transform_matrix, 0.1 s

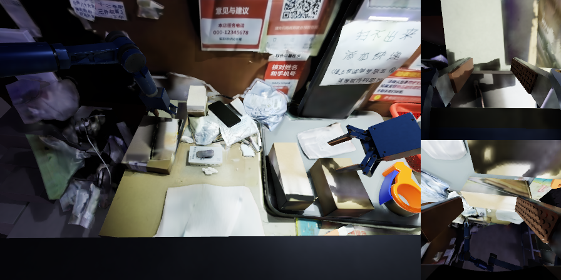R 315 -343 182, 14 60 -79, -99 2 -15, 73. L 613 182 40, 31 -5 -95, -16 -99 0, 61. Base. Head 0 53. Camera 23 1 648, 60 -1 -80, -1 -100 0
right matrix: 0.073 -0.988 0.139 0.315 -0.802 0.025 0.597 -0.343 -0.593 -0.155 -0.790 0.182; gripper: 0.073
left matrix: 0.939 -0.156 0.307 0.613 -0.148 -0.988 -0.052 0.182 0.312 0.003 -0.950 0.040; gripper: 0.061
base: 0.000 0.000 0.000
head: -0.001 0.924

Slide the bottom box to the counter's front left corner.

right matrix: 0.074 -0.987 0.139 0.315 -0.802 0.024 0.597 -0.345 -0.592 -0.156 -0.790 0.184; gripper: 0.075
left matrix: 0.939 -0.159 0.305 0.602 -0.151 -0.987 -0.052 0.182 0.310 0.003 -0.951 0.040; gripper: 0.060
head: 0.000 0.923
